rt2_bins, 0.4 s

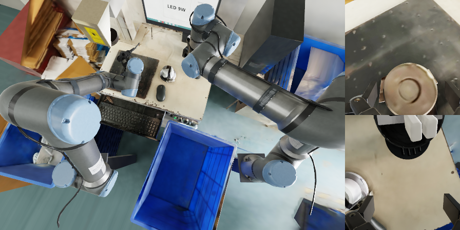R 551 -117 183, -4 -4 -100, -65 -76 5, 87. L 627 290 38, 44 37 -82, 64 -77 0, 87. Camera 102 0 868, 24 0 -97, 0 -100 0

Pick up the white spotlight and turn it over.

0 135 143 120 128 130 126 1 128 128 128 128 128 128 0
